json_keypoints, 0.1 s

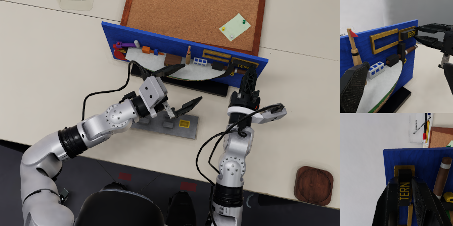R 418 -174 178, 100 -6 -1, -1 1 -100, 15. L 363 -42 178, 63 -78 -1, -78 -63 0, 81. Camera 82 -54 940, 26 5 -96, 20 -98 0
{"right": {"points": [297.9, -166.5, 179.0, 417.8, -173.8, 195.0, 417.5, -173.3, 160.4]}, "left": {"points": [288.0, 51.8, 178.6, 324.0, -73.3, 177.6, 402.7, -9.9, 178.0]}}

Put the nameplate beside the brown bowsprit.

{"right": {"points": [298.1, -162.9, 180.4, 417.9, -170.0, 189.6, 417.8, -169.7, 169.6]}, "left": {"points": [288.0, 51.8, 178.7, 323.8, -73.4, 177.7, 402.8, -9.7, 178.1]}}
